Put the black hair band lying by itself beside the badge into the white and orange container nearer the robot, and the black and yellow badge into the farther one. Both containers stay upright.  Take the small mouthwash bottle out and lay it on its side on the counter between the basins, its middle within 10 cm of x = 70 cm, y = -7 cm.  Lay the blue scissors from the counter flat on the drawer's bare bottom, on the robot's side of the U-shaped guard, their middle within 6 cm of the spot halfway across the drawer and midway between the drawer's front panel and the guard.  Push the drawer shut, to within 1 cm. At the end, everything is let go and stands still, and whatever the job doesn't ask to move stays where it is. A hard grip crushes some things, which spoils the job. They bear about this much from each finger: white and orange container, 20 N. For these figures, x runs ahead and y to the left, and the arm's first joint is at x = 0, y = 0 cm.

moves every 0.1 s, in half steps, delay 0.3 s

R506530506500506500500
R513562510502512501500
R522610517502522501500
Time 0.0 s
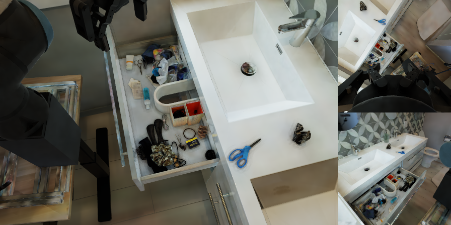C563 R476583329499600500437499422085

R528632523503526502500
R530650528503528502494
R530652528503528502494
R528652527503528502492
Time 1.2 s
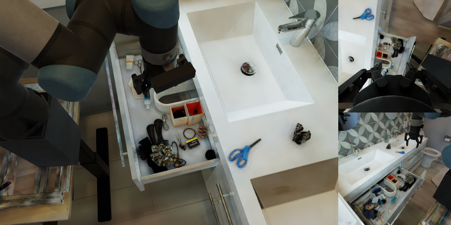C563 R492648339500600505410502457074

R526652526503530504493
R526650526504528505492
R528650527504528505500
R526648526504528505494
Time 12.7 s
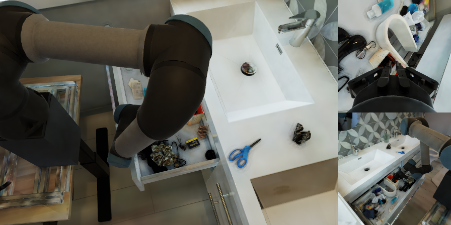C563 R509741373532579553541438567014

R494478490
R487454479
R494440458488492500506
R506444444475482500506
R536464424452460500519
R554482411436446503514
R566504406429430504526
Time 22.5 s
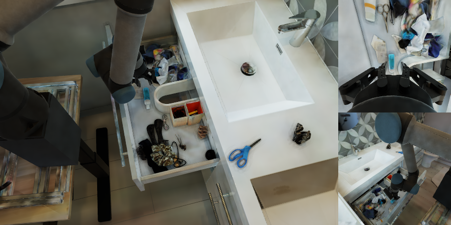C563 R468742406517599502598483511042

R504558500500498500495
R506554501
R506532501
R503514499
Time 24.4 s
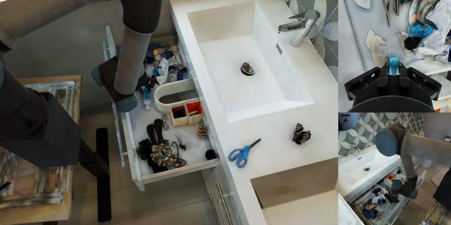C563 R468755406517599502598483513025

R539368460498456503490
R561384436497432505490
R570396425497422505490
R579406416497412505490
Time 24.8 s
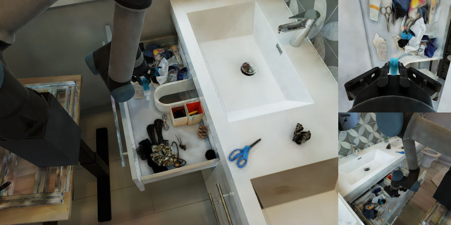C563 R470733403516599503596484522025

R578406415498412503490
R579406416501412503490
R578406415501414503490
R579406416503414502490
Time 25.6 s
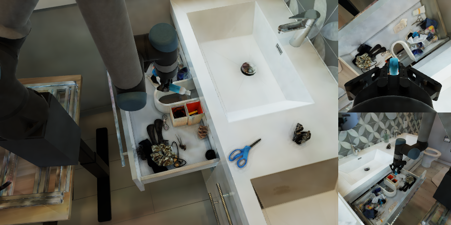C563 R497698375502599512531488594025

R610452410502420497490
R616474412499426497490
R621486412497430496490
R620498414497432498490
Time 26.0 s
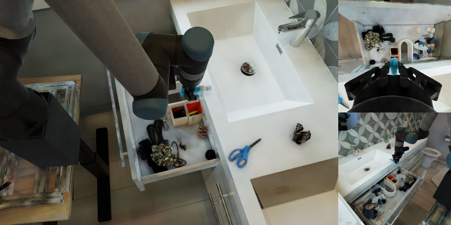C563 R513684359496599515478484596025

R620502414496432500490
R620502414499432502490
R621504412499432502490
R621504412501432503490
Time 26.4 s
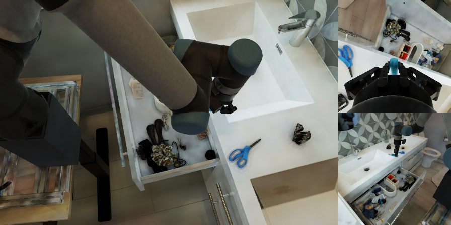C563 R535681344492599511439486578025

R620504414500432504490
R617504414500434504490
R616504416500436504490
R591506432502448505490
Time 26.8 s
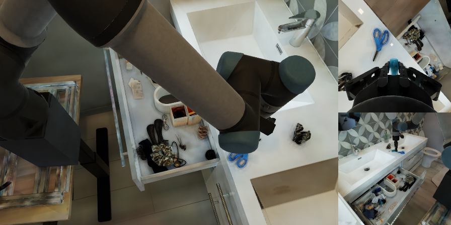C563 R557681329488599506412486545025

R571504448502460505490
R533506475501480503490
R514506487500492500490
R498506499
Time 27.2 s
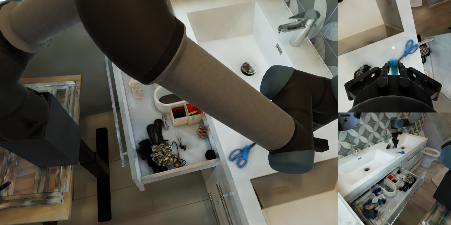C563 R576681315483599501402483510025

hold
hold
hold
R506520494
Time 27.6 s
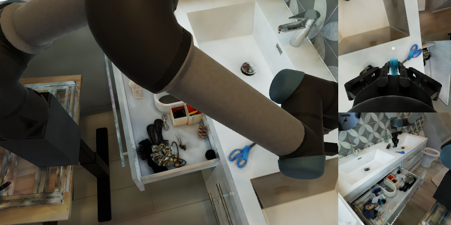C563 R579681313483599501402483504025

R513538489
R516546488
R512540491
R506534494
R503532495
R502520497
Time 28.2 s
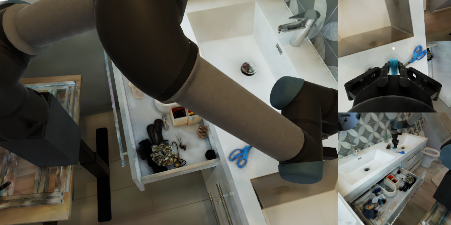C563 R581687311483599501402483505025

R501510498
hold
hold
R501502498500500500517
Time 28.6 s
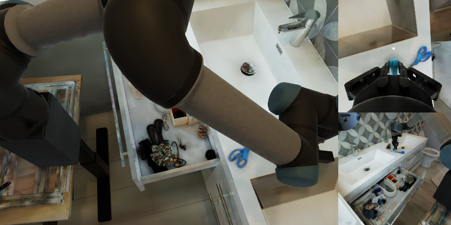C563 R582692311483599501402483505025

R501500498500500500517
R501500498500500500517
R500500500500500500507
hold
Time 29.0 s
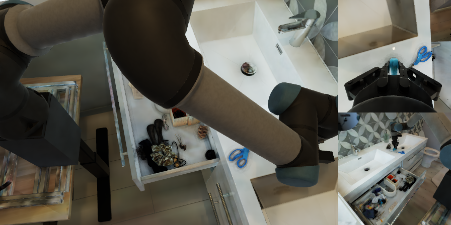C563 R582692311483599501402483505030

hold
R500476500
R500452500
R482436499505516491500
R465440501511532481500
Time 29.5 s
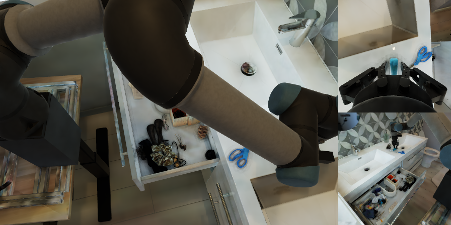C563 R582692311483599501402483505042

R437462501520556468496
R426480502529568461500
R415494500537576463494
R419492501540572465500
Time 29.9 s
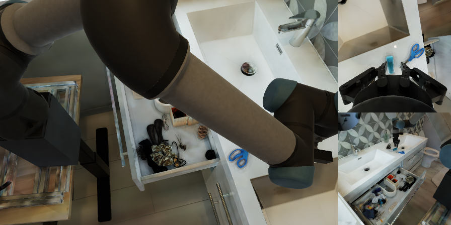C563 R578683311490599507402489516042

R437494501534556476500
R453494501529542482500
R481494501514520492500
R491494500507508495500
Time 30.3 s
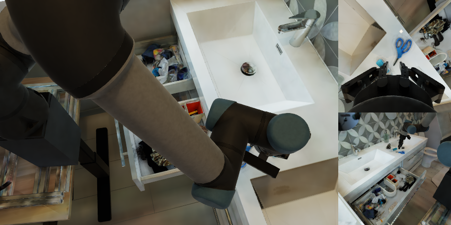C563 R563682311519595526417501556036

R502492501
R500494500
R502494501
R502496501
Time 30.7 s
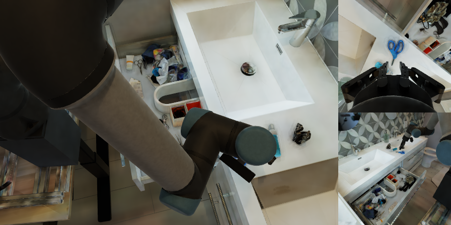C563 R559682311528591531425500567036

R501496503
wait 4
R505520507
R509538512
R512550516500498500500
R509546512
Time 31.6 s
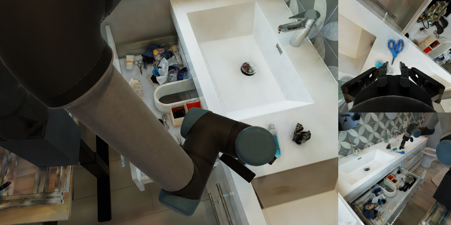C563 R559682311528590532425500567036

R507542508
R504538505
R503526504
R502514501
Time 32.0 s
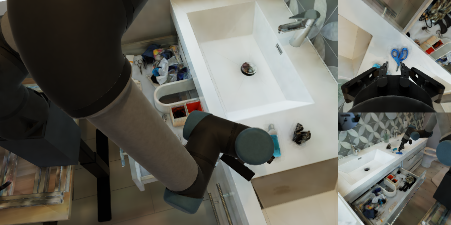C563 R561689313528590532425500566036

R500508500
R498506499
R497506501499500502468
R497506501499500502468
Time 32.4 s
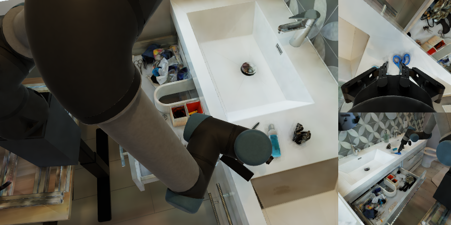C563 R562692314529590532425500566036

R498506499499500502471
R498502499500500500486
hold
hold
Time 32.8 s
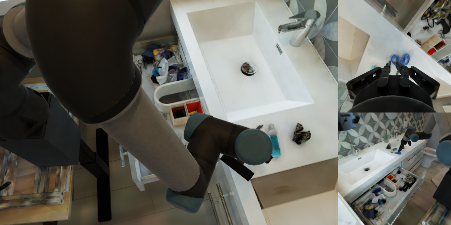C563 R562692314528591532425500566012

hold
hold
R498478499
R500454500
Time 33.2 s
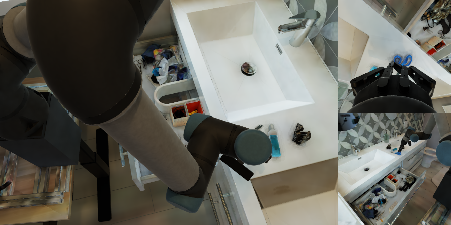C563 R561692314528591532425500566005

R501440519500500500514
R504444539500500500514
R504462555500500500528
R504474558500500500516
R502490538500500500513
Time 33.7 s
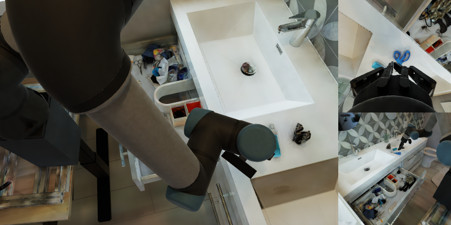C563 R561685316528591532425500566012

R502492517
hold
hold
hold
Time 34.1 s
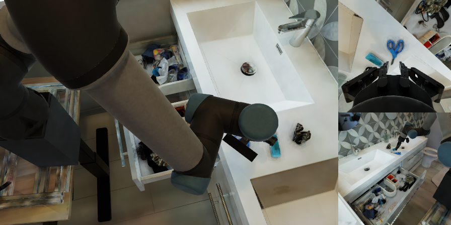C563 R562682324528591532425500566034

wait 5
R506520506
R512540511
R513552514
R509548512
R507542508
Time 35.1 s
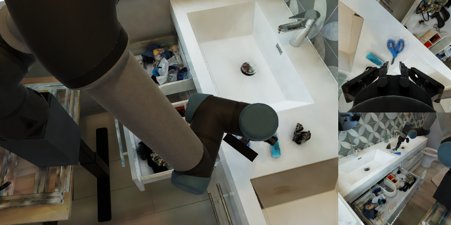C563 R563683324528591532425500566034

R506540506
R504526505
R501514503
R501504503
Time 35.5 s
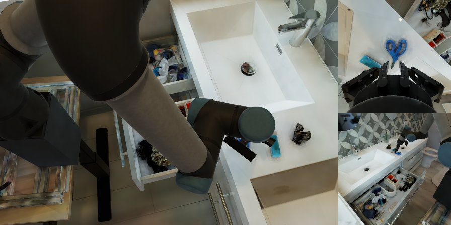C563 R564690326528591532425500566034

R500504500
R500504500500502500470
R500504500500502500470
R500504500499500502473
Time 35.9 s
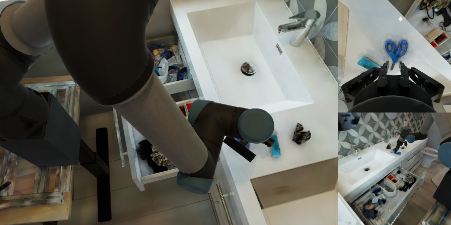C563 R565692326528591532425500566034

R497504501499500502488
R497504501499500502489
R497502501500500500489
R497502501502500501489
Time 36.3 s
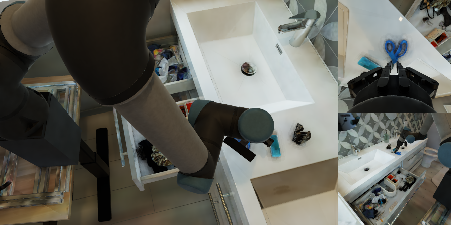C563 R565692326528591531425501566015

hold
hold
hold
hold
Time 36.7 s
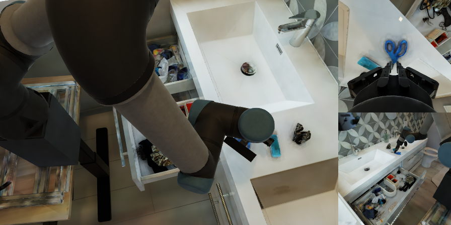C563 R565692326528591531425501566015

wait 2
R496474495
R491446492
R458428506500524512490
R427430523499548522490
R396458547498578533490
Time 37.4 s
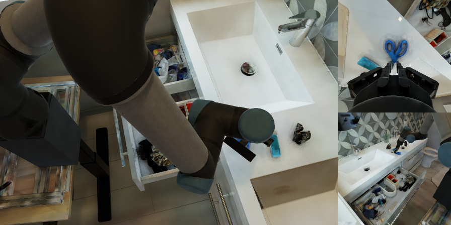C563 R564690326528591532425500566015

R387482558497588535490
R379502568496598532490
R380502566493598528490
R380500566489600524490
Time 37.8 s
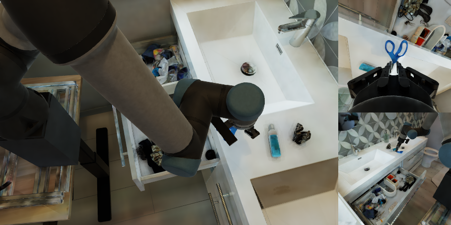C563 R550682331522595523451490586015

R380500566487600523490
R379502568484602516490
R380504566483600514490
R383518565480600507490
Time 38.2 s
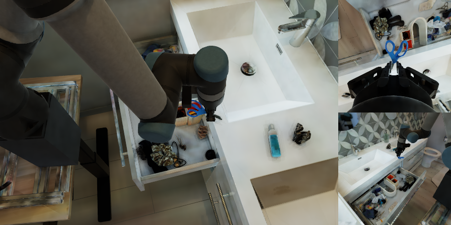C563 R527684343512599507512491599015

R386530564479598504490
R392554561478592499490
R396568559478586499490
R405584555477580496490
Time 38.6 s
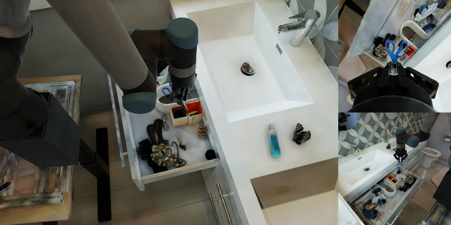C563 R504687354502600491569505572015

R408590554476578493490
R412594551474574490490
R412596551473574487490
R417598550474570485490
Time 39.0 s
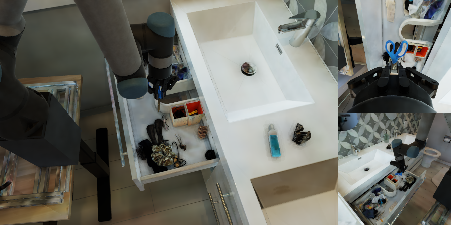C563 R485700365494597477596512525015

R421602547474566485490
R443614537481548489490
R463624525487532490490
R489606512496512495490
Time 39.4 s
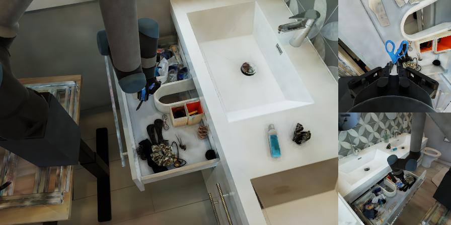C563 R468717373487593465598506479015

R498582508497506496490
R506538506
R506516506
R507498504
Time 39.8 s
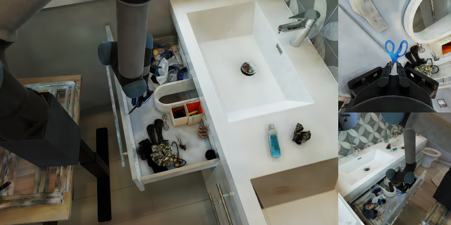C563 R461737377484590460592499461015

R509498505
R509498505
R507498504
R505498503
R505498503
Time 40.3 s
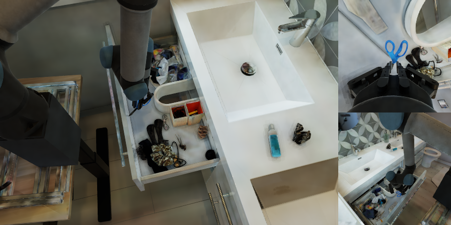C563 R461741377484590460592499460015

R503500502
hold
hold
hold
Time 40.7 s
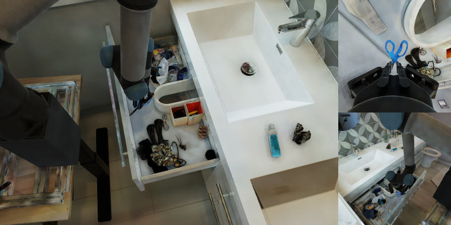C563 R461741377484590460592498460015

hold
R501522498502498501490
R504544497501496503490
R505560496503496504490
R504560493501496503490
R499552493
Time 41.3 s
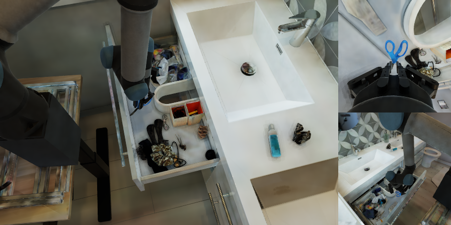C563 R462743377485591461592499461015

R498544495
R497538496
R499536497
R497524498
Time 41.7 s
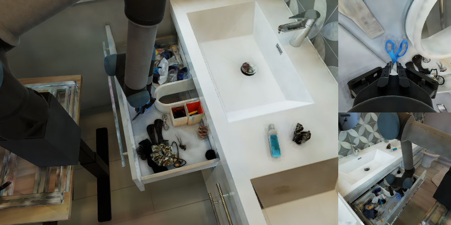C563 R463752377484591461593500463015

R497512498
R497504498
R497504498
R497502498501500503514
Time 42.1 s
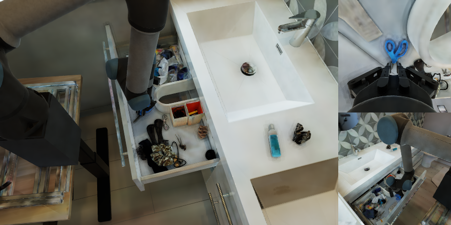C563 R463757377484591461593500463015

R497500498501500503509
R498500499499500502509
hold
hold
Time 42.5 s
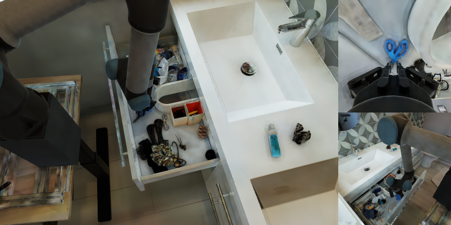C563 R463758376484591461593501463020

hold
hold
R501472503
R502442505
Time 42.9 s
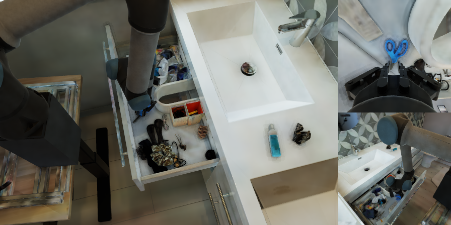C563 R462758376484590461593501463024

R500406512
R499392513
R496370519506488501500
R493358521511474504500
R487366523522440510500
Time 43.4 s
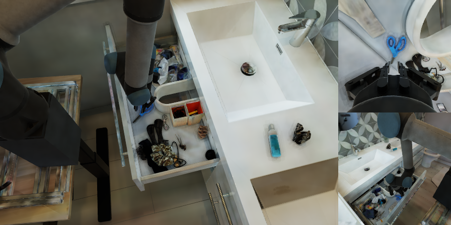C563 R462747377483590460593501463024

R484382521529416514500
R479400520531396515500
R480404523530394512500
R464424532526392507500
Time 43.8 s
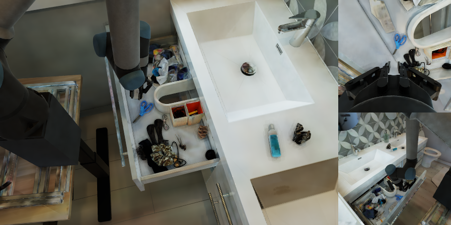C563 R461724381488593465599507485024

R449440542523392504500
R417470561519392499500
R400488572516390495500
R383504581512390491500
